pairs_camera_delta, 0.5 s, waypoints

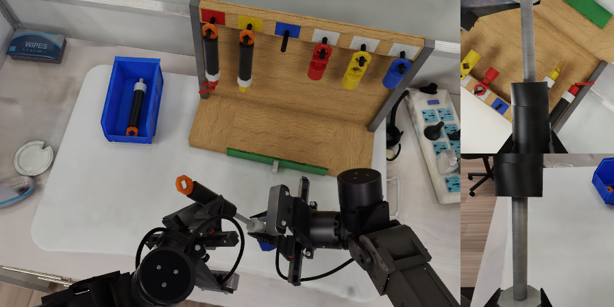R 44 123 678, -89 4 45, 19 -88 45, 26. L -27 72 604, 43 -59 68, -77 15 62, 24. Camera 817, 0 -41 -91

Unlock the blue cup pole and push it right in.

R: position x=-1 y=-1 z=-3 rotation rx=-2.9 ry=-2.6 rz=-3.8 grip=-26 | L: position x=+0 y=+1 z=+1 rotation rx=+9.2 ry=+7.3 rz=+9.1 grip=-24
